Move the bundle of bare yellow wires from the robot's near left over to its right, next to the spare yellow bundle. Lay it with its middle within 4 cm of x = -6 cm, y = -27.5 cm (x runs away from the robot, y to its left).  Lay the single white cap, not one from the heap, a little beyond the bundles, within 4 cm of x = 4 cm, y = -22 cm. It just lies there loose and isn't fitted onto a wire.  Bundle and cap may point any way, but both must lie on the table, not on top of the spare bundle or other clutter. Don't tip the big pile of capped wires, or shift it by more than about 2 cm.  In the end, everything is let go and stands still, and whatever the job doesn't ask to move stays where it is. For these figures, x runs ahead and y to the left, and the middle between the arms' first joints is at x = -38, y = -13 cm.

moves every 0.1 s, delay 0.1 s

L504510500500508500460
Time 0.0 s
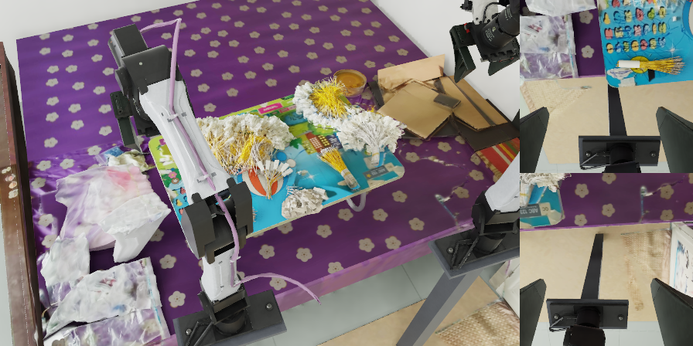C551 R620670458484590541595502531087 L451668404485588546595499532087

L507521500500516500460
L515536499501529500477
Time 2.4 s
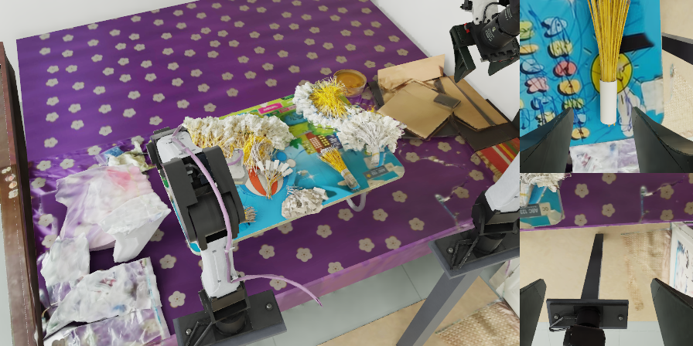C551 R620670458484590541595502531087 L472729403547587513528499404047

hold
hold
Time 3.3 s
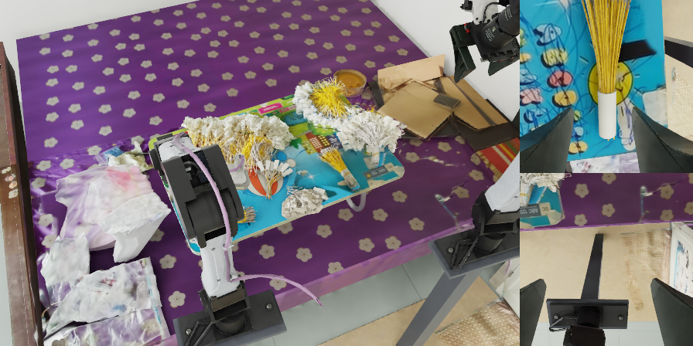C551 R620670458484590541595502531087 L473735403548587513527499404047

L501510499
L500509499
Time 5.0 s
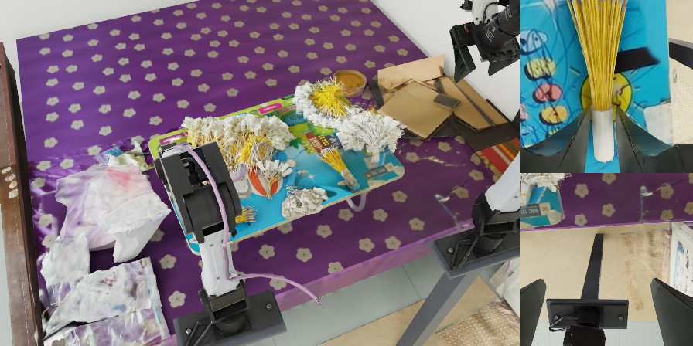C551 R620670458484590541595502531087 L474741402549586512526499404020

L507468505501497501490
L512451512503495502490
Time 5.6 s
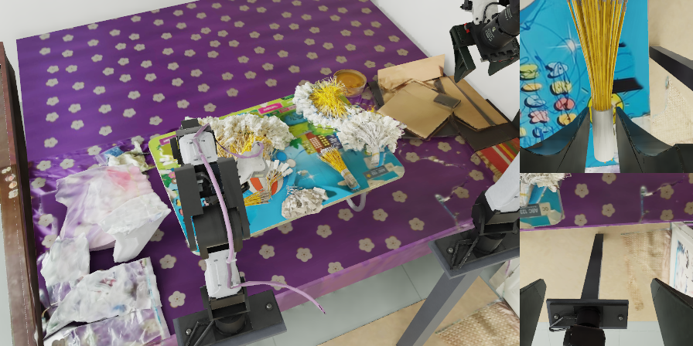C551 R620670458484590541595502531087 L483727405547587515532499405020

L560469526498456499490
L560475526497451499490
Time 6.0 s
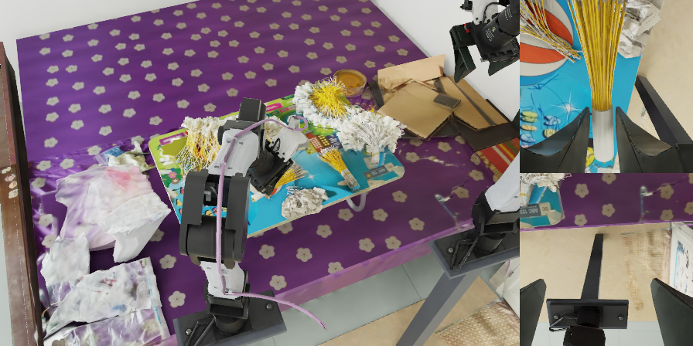C551 R620670458484590541595502531087 L509718414540587530561499421020

L556491532499446501490
L555493535500445501490
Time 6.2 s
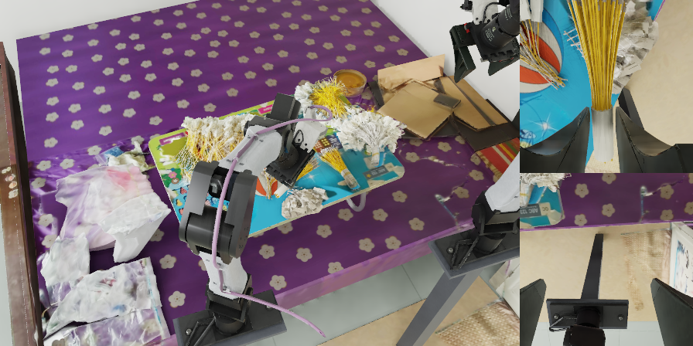C551 R620670458484590541595502531087 L518717416535587535573498431020

L556492539504446502490
L557491540506447502490
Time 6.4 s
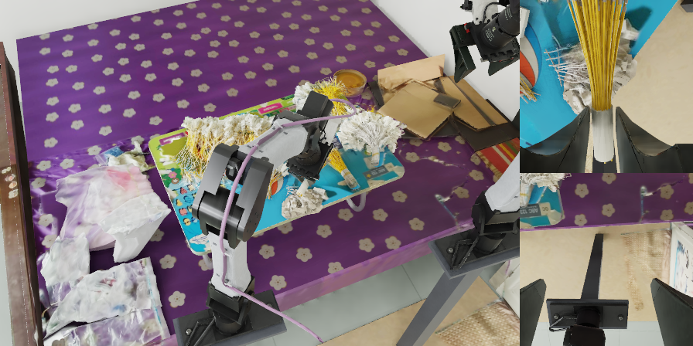C551 R620670458484590541595502531087 L532719420523590538589497454020

L556495540507449502490
L558497541509451501490
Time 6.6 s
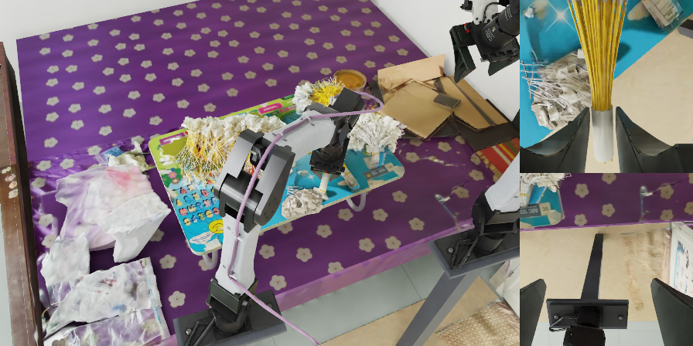C551 R620670458484590541595502531087 L543720424511591540597499475020

L554500540510455500490
L550502538511460500490
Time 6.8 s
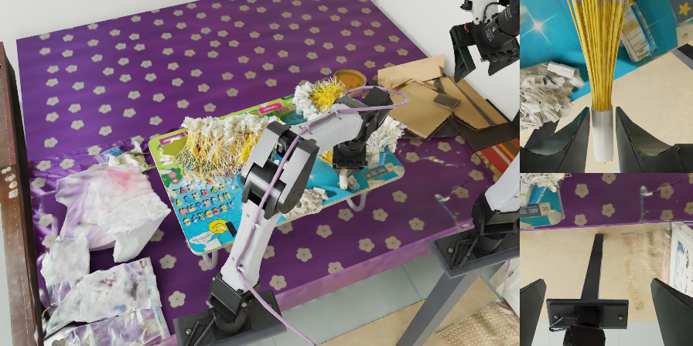C551 R620670458484590541595502531087 L554722429500592540600502496020

L540504533511467500490
L533505530512474500490
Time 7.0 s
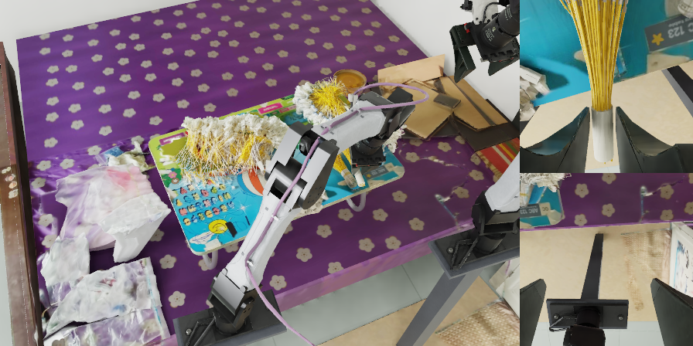C551 R620670458484590541595502531087 L561724431493592540599503510020

L521503524511481500490
L513500520510487500490
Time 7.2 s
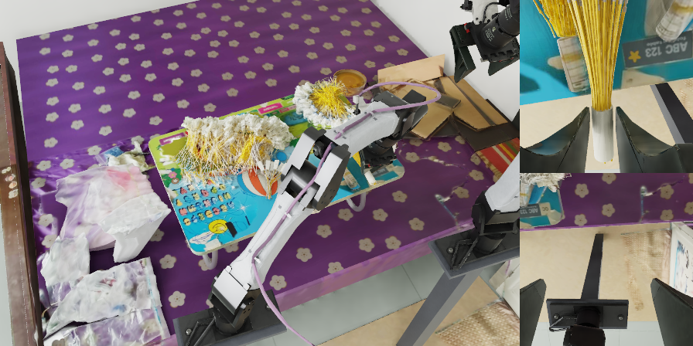C551 R620670458484590541595502531087 L568728435487591540597503525020

L504495515509492501490
L500491512508495502490
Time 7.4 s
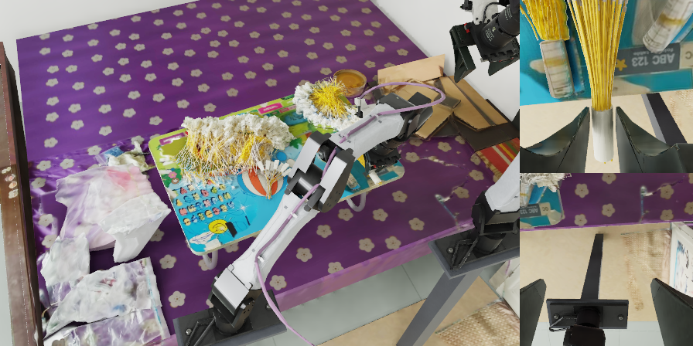C551 R620670458484590541595502531087 L571730437485590541595501531020

L498490510507497503490
L498491509506498503490
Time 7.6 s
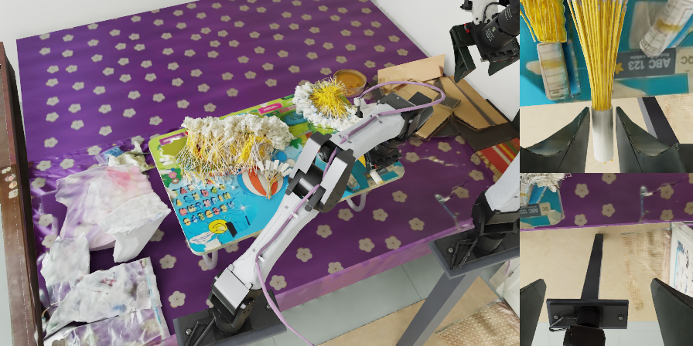C551 R620670458484590541595502531087 L571730437485590541594500533020

L497492508506499503490
L497493507506499503490
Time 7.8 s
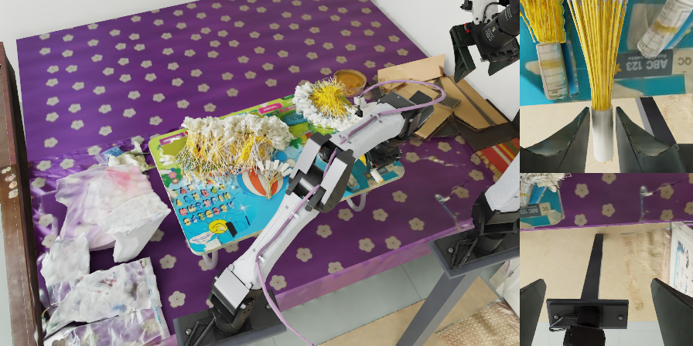C551 R620670458484590541595502531087 L571729438485590542594500534020

L497493506505499503490
L498494505504499502490
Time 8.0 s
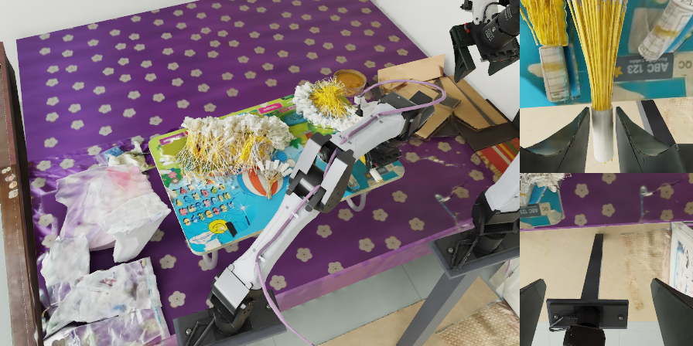C551 R620670458484590541595502531087 L571729438483589543594501534020

L499496504
L498500502
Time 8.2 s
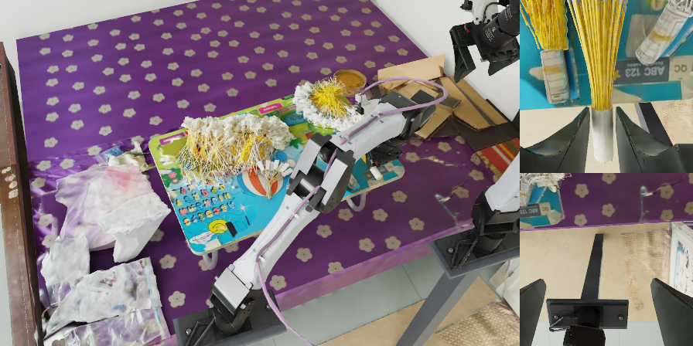C551 R620670458484590541595502531087 L571728439483587546594501534020

hold
hold
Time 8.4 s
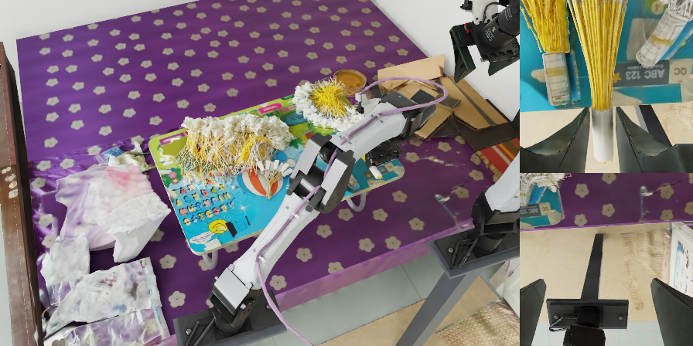C551 R620670458484590541595502531087 L571727440482587546594501535020

hold
L500511501
L499518502
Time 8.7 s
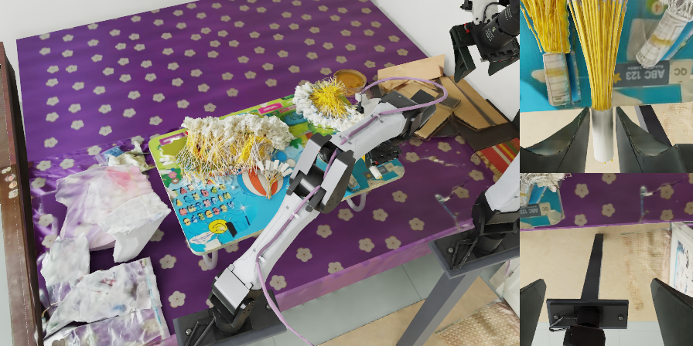C551 R620670458484590541595502531087 L571727440482587547594501535020

L498524501
L494524498497500502490
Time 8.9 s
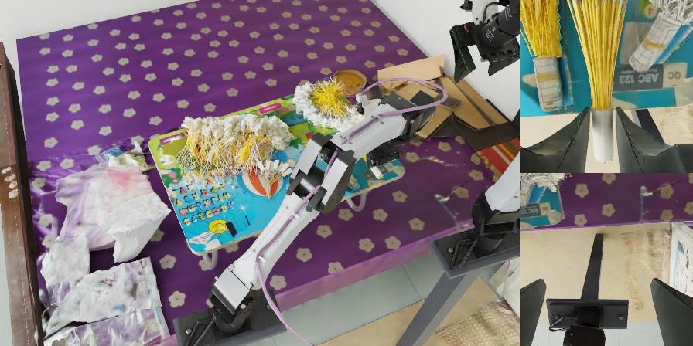C551 R620670458484590541595502531087 L572730441483586547594499535020

L495519500
L495517500
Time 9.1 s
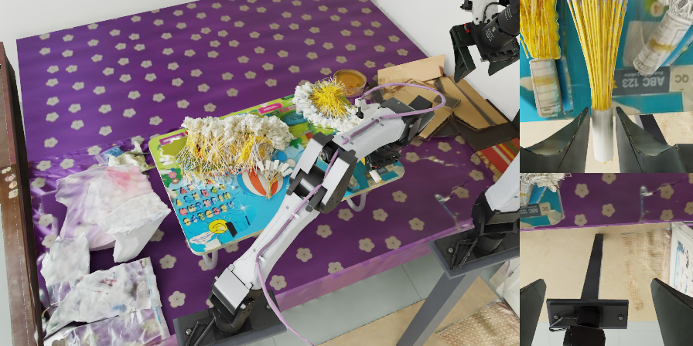C551 R620670458484590541595502531087 L571733441483587547594500535020

L495517500
L494518499
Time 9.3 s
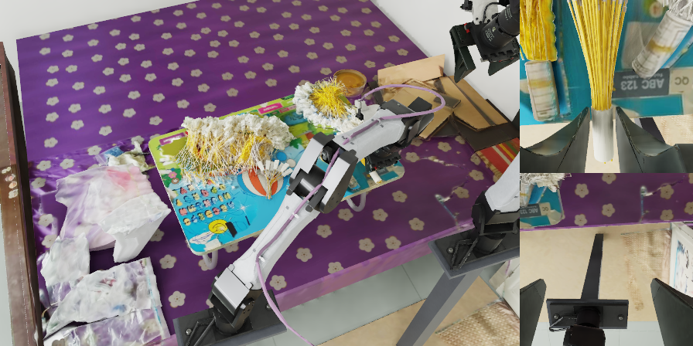C551 R620670458484590541595502531087 L572734441483586547594499535020

L494518499
L494518499498501502490
